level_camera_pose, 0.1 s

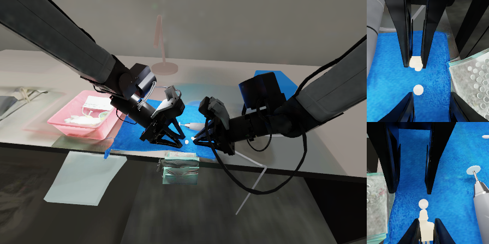R 47 317 285, -82 55 18, 22 2 97, 14. L -7 315 283, 79 57 -23, -22 -9 -97, 33. Camera 339, 1 67 75, 100 -2 0
R512579321418555518522502597014 L498579321579557477478491403033

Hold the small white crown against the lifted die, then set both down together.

R512579321420558518522501597009 L496566325581555481477500403034
